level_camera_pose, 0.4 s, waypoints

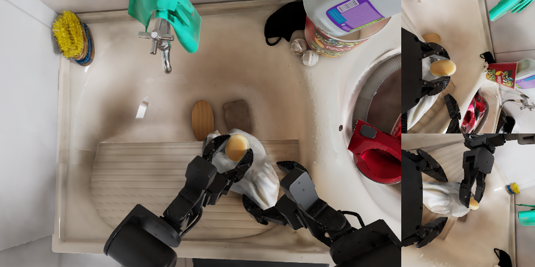R -2 867 -22, -60 70 39, 71 23 67, 105. L -53 846 55, 48 60 64, 83 -8 -55, 54. Camera 850, -16 98 10, 99 16 0
R499717244440570539571523567105 L487712264548560564583492445054

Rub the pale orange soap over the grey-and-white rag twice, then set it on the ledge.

R499719244440570539571523567105 L486713263547562563583492445013
